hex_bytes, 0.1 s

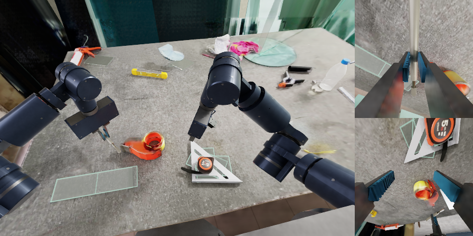R 65 530 362, -16 99 7, -38 0 -93, 69. L -297 585 374, -2 100 -1, 68 2 73, 13. Base. Head -11 52. Camera 681, 0 78 63, 100 0 0

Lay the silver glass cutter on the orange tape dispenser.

80080080080080080044372089476D7E27FF705FFF800800800800800
